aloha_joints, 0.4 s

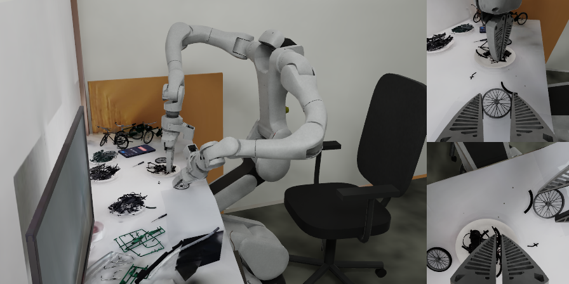R joints 24 -25 -131 -112 10 -16 54, 438 -67 33, 8 -4 -100, 45 89 0, 7. L joints 80 56 23 -111 -20 22 -57, 421 65 19, 12 -76 -64, -99 -15 0, 60. Camera 884 1682 809, -33 -88 -34, -94 35 0
[1.389, 0.980, 0.408, -1.932, -0.351, 0.383, -0.992, 0.50, 0.414, -0.442, -2.281, -1.962, 0.169, -0.282, 0.945, 0.06]

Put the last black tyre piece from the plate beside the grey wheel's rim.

[1.389, 0.980, 0.408, -1.932, -0.351, 0.383, -0.992, 0.48, 0.448, -0.457, -2.269, -1.981, 0.186, -0.272, 0.967, 0.02]
